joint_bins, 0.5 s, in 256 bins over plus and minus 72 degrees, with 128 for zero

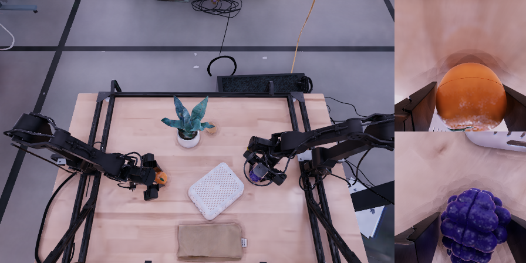R joints -7 80 28 -25 -19 -51, -25 -228 20, -29 28 -92, 69 72 0, 51. L joints -15 87 28 -3 -13 157, -42 159 22, 10 -52 -85, 98 19 0, 49. Camera -257 4 932, 42 1 -91, 1 -100 -1

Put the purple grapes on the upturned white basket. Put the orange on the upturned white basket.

127 121 169 80 128 127 136 126 117 159 86 127 126 128
